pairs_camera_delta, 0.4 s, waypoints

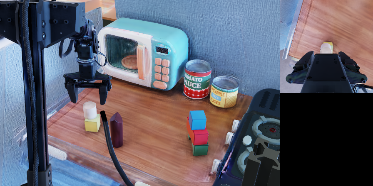R -112 8 784, -1 82 57, 100 5 -6, 56. Camera 541, 0 -82 -57

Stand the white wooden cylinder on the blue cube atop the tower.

position x=-3 y=+24 z=+19 rotation rx=+0.6 ry=-0.7 rz=-1.7
